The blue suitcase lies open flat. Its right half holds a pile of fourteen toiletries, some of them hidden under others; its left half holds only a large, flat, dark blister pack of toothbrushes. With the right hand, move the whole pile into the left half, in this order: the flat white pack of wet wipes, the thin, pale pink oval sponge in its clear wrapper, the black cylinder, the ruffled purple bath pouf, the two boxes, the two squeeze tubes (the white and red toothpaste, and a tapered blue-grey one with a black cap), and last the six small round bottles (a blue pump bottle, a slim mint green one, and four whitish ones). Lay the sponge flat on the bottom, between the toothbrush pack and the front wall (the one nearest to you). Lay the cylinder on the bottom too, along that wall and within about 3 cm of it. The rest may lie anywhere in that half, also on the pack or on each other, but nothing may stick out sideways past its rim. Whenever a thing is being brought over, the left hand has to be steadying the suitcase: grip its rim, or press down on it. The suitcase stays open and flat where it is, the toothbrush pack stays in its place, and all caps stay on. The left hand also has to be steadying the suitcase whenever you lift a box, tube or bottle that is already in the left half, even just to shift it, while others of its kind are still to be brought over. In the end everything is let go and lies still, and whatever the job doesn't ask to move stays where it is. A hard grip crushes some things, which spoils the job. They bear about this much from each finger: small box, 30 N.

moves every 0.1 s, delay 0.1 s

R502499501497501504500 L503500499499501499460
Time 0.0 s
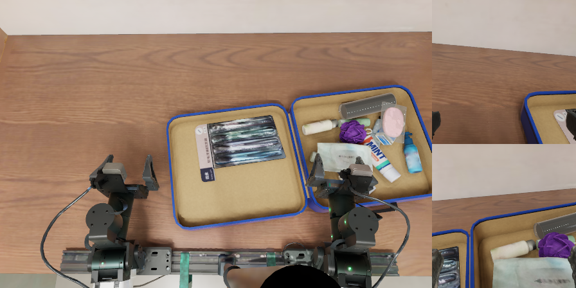C570 R570681305509512599599507490094 L442684308506514599599489495094

R505499502494503507500 L506501499497502498460
R507495503491504512500 L508502498495502497468
R508483504492505516500 L509502498494501497485
R507477505493506518500 L509499497492500496493
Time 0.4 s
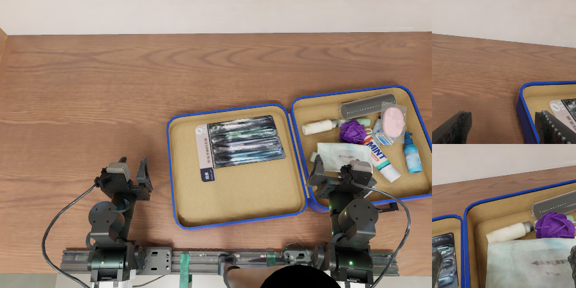C570 R573686306512528595598514483094 L445689307510522597599487493040

R504479506492506519500 L508496497492499495500
R503481507492506520500 L506493497492497495500
R505481508492507520500 L506493497492497494500
R505481508492509520500 L505494498492496494500
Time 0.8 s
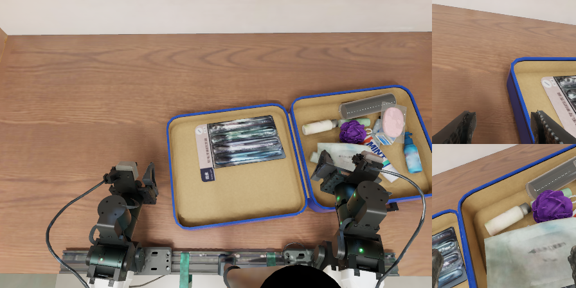C570 R575686307513547587592528472094 L449695305513538592598482493040

R504482509492509519500 L505494498492496494500
R504482510492511518500 L506494499492496494500
R506483510492512517500 L506494499491496494500
R507483511492514516500 L507494500491496494500
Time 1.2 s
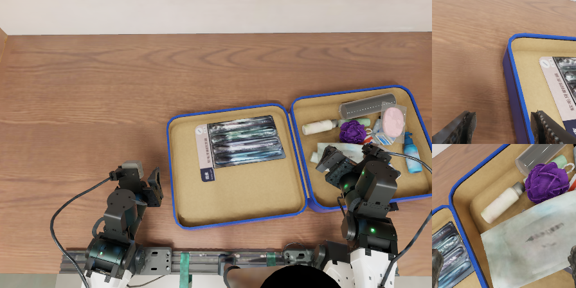C570 R576688308511565576582538456094 L451700303514551585597478498040

R508484511491515515500 L507494500492496494500
R509484512491516514500 L508494500492496494500
R510485512491517513500 L508494501492496495500
R511486512492519512500 L508493502493496495500
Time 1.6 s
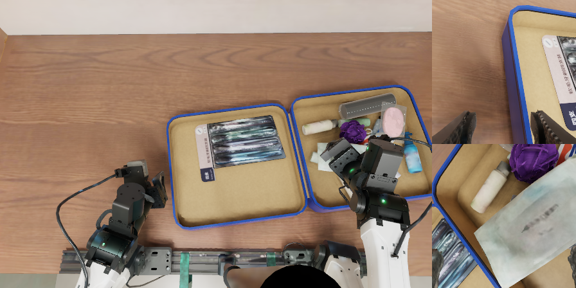C570 R578690309508580559568539438094 L454704300514563576597474503040

R512486512492520510500 L507492503495496495500
R513488512491521509500 L507491503496496495500
R514489512491521507500 L507490504497497496500
R515490513490522506500 L506489505498497496500
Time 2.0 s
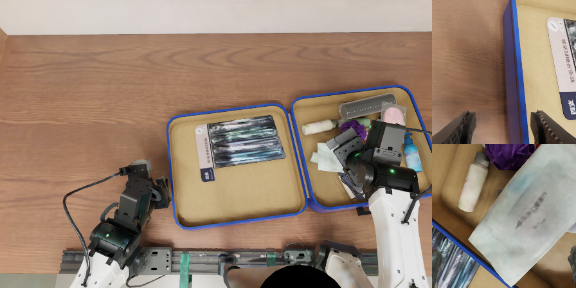C570 R579691310507590543551534421094 L456707299515571569596472508040

R515491512490522505500 L506488506499498497500
R516492513490523504500 L506488506500498497500
R516493512490523503500 L507487506500499497500
R515494513491523501500 L506487506501499497500
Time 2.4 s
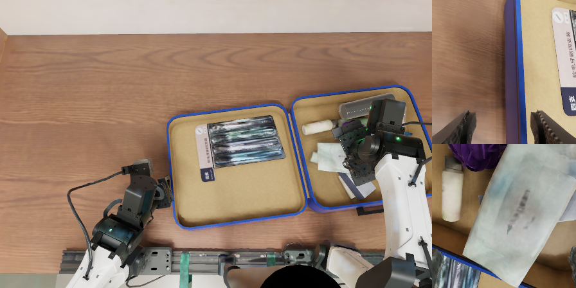C570 R582692311506597523532520407094 L457709298514574565595472511040

R514494512492522500500 L506486506501499497500
R513493511494518499500 L506485506502500497500
R512493510495516498500 L506485507502500497500
R512494508494515497500 L506485507502500497500
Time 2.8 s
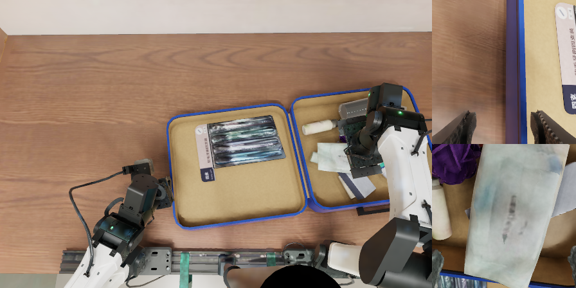C570 R584694312506599508514507401094 L457710298514576564595472513040

R511494506494513497500 L507486507501500497500
R511494504495511496500 L507486506502501497500
R510492505498508496500 L507486506502501497500
R509491506501505496500 L506485507503501497500
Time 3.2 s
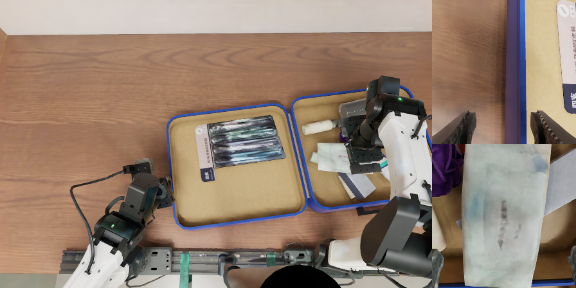C570 R585695311507600498505498400094 L457710298514577562595471513040

R508491508503503496500 L506485507503501497500
R507492507503503497500 L506485507503501498500
R507492507502502497500 L505485507503500498500
R507492507502502497500 L504488506503500498500
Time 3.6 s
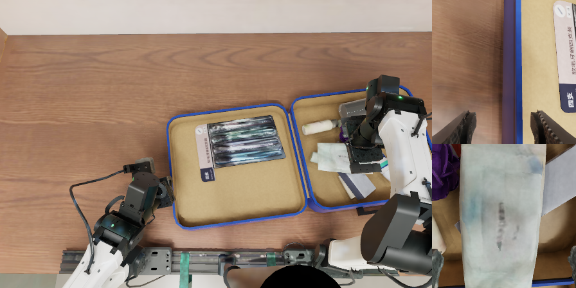C570 R585694312508600498503498400094 L458708299516576563595470513040

R506494506502502497500 L502493503
R504497502 L501497501
R502499501 L501497501
L501498501
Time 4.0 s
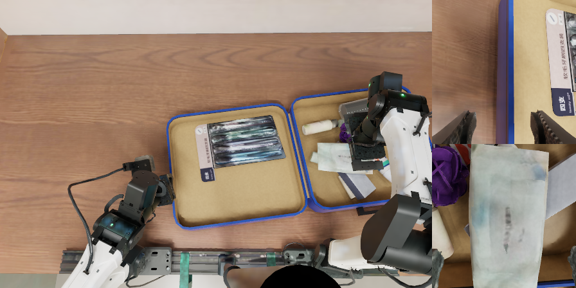C570 R587693313510599500501499400094 L459707299516575564594469512040

hold
hold
hold
R498508497499502501500 L503506497499501500500
R496517493498504501500 L505513494
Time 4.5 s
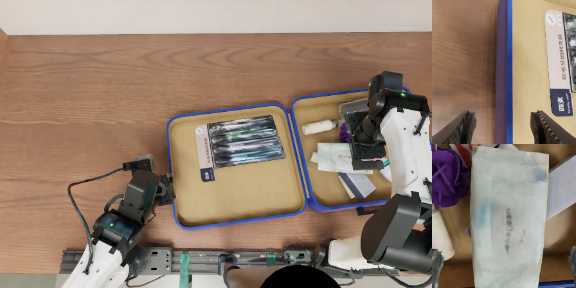C570 R587692313510599500501500400094 L459706299517575564594469512040

R495524492497505501500 L505521493498500501500
R494529490496505501500 L502530491497498502500
R495528491497503501500 L496536491495497504500
R495526492497502501500 L494534492495496504500
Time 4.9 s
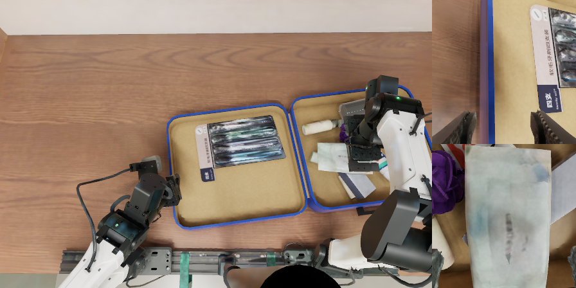C570 R587698313510599499495500400094 L464709299521574564594466508040

R496524492497501501500 L493529494497496504500
R496523492497500501500 L493528494497497504500
R496518491497499501500 L491523493497497505500
R495516491497499501500 L490523493497497505500
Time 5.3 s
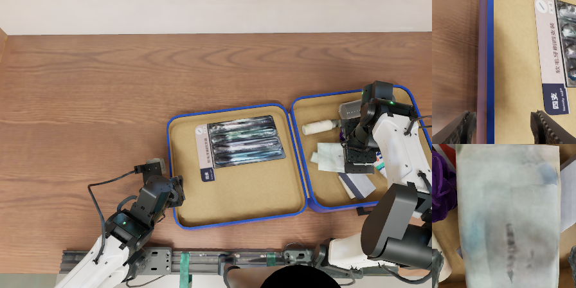C570 R587703313510599499494500400094 L465713299520574564594466509040

R496516493 L491521494498497504500
R496515492497499501500 L491521493497497504500
R496516492497499501500 L491520492497498504500
R495516492 L491520493498498504500
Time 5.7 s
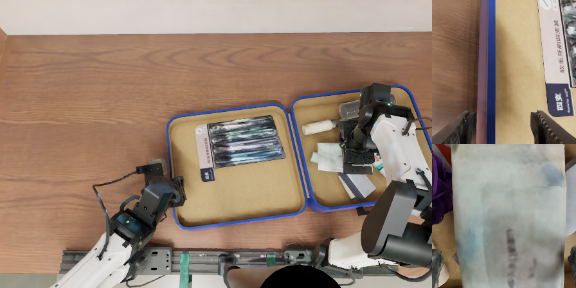C570 R587705314510599500494500400094 L466715300520573565593466510040

R496516493 L491519494498498504500
R496516492 L491519494498498504500
R496514492 L491517494498498504500
R495512492 L490517493497498504500
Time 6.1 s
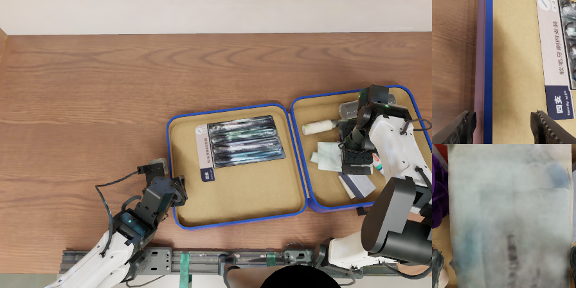C570 R587707314510599500494500400094 L466715300520572566593465509040

R495510492 L490516492497498504500
R496509492 L490515492497498504500
R496509492498499501494 L490515492498498504494
R496509492498499501494 L490515492498498504494
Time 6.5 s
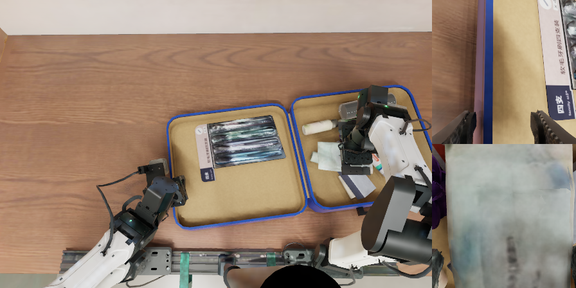C570 R587708314510599499494500400092 L466717300519573565594466510037

R496507493498499501489 L492512494498498503489
R497503497500499500489 L495506497499499502489
R497502498500499500489 L497502499500500501489
R497501498500499501489 L498501499500500501489
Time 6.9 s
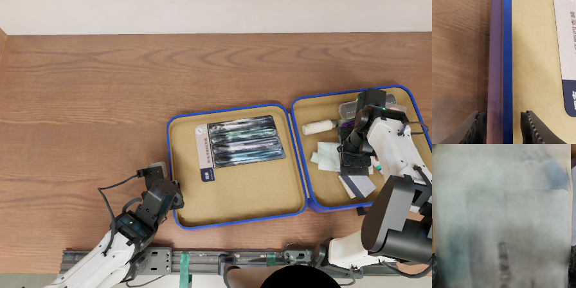C570 R587709312511599498494499400082 L464719298517575564594469512021

R497501498500500501489 L499501500500500500489
R497501498500500501494 L499501500500500500491
R497501498500500501494 L499501500500500500492
R497501498500500501494 L500501500500500500495
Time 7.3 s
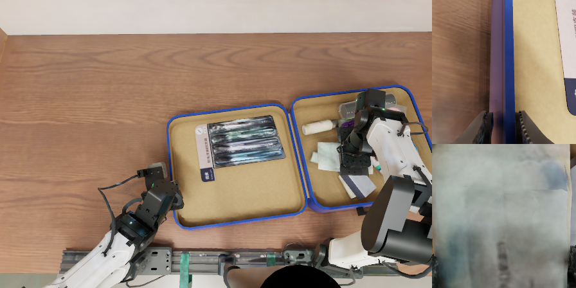C570 R587709312511599499494499400081 L464720298517575564595470510014

R497500498499500501504 L500501499499499499495
R497500498 L500500500499498498504
R497500499 L500500500
R497500500
R498500500
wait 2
R500494504502500500500
R500487507503500500500
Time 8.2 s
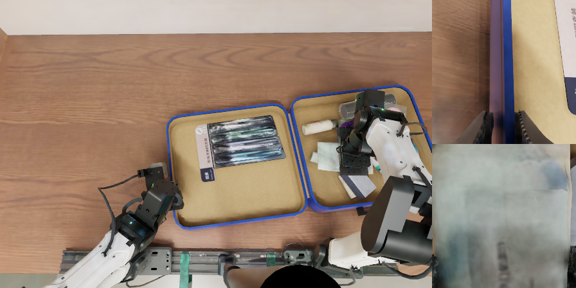C570 R587709312511599499494499400081 L464720298517575564595470510014

R499475510505498500500
R499463516507497499500
R491459520508490499500
R484459519508484499500
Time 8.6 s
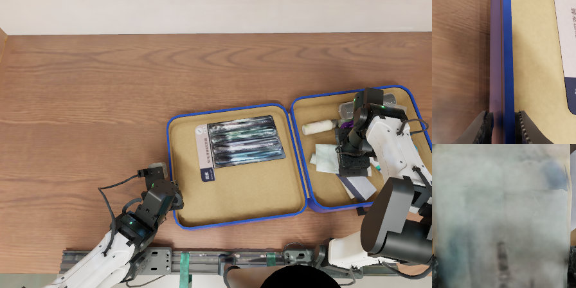C570 R583705311508600495497495400081 L464720298517575564595470510014

R477467517508478499500
R475474517508475500500
R474478519508474500500
R474480520509473500500
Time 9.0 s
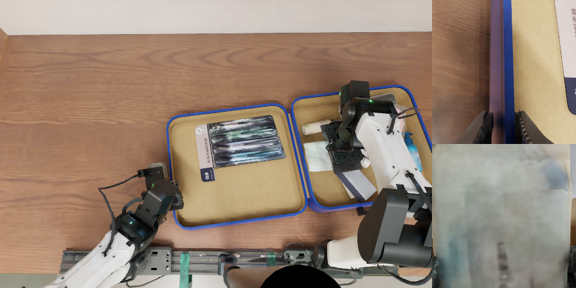C570 R573701313507600497521495402081 L464720298517575564595470510014

R473481522510473500500
R473482523510473500500
R473482525511473500500
R472483527512473500500
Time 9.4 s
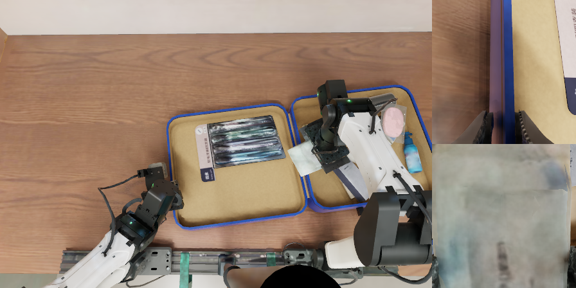C570 R563701314505600500547497412081 L464720298517575564595470510014

R472484527512473499500
R471485527512473499500
R471486527511473499500
R471487526510473498500
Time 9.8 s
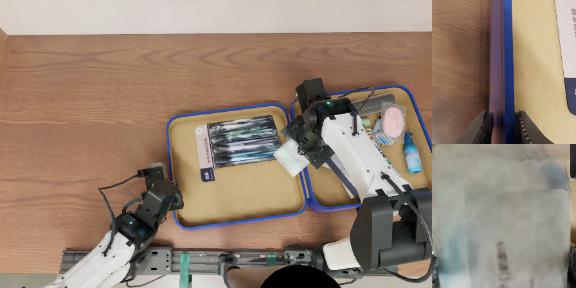C570 R552701318504600507570503429081 L464720298517575564595470510014

R470489526510473498500
R470490526510473498500
R470489527510473497500
R470489527510473497500
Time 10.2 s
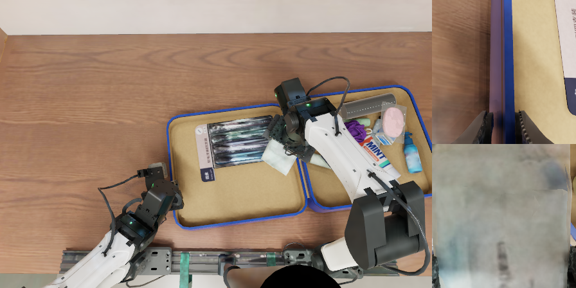C570 R541701321501599512587505451081 L464720298517575564595470510014

R469490527511472496500
R470491527511473496500
R470494527511473495500
R471496527511473494500
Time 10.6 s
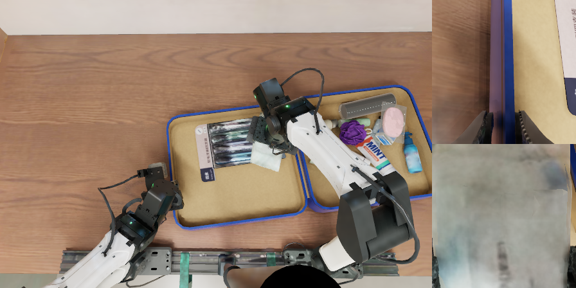C570 R530703325498599517597506478081 L464720298517575564595470511014

R473505525510474493500
R474513524510474493500
R485508521508482494500
R495512516506489495500
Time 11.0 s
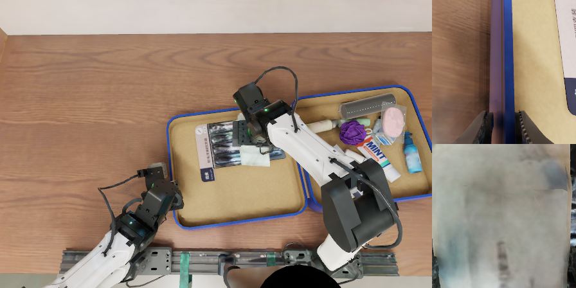C570 R521709328497598521600502504081 L464720298517575564595470511014

R501514515506495496500
R503519512505497496500
R504521508504498496500
R503516510504498497500
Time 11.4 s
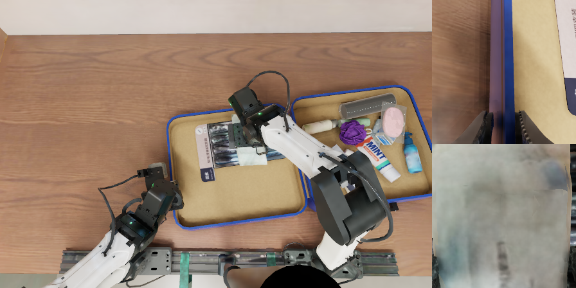C570 R520715330497597523600502508081 L464720298517575564595470511014

R503511511504499497500
R504506511504499497500
R504506510504500498500
R504506510505500498500
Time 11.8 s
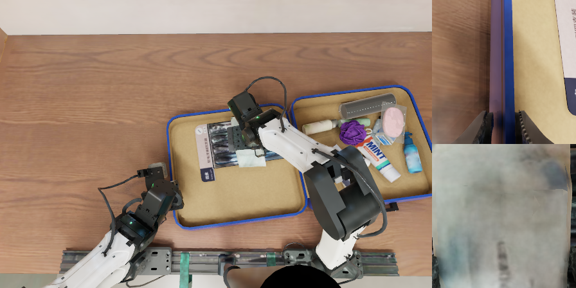C570 R519719330497597524600502508081 L464720298517575564595470511014

R503507510505500498500
R504505510504500497500
R504504510504500497500
R503504512505500498500
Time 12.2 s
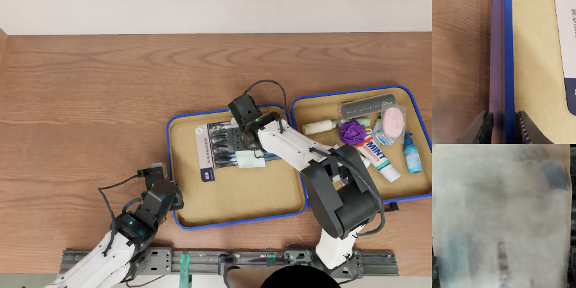C570 R519721331496597525600502508081 L464720298517575564595470511014

R502502511505500498500
R504501509503500498500
R504499509503500498500
R504499509503500498500
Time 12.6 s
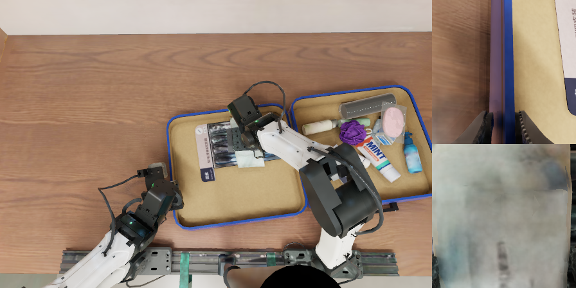C570 R519722331496596526600502509081 L464720298517575564595470511014

R504499509503500498500
R504499509503500498500
R503499508503500498500
R503498507
R502497506
R500497505
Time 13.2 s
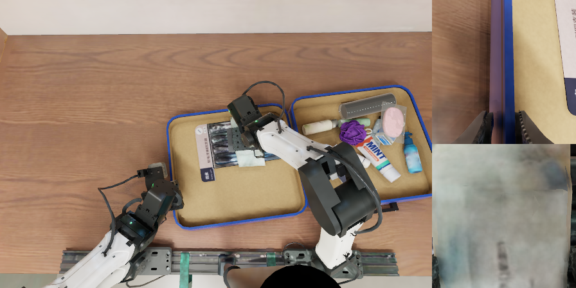C570 R520723332498596528600500509081 L464720298517575564595470511014

R499497504
R499497504
R499497504
R498497503
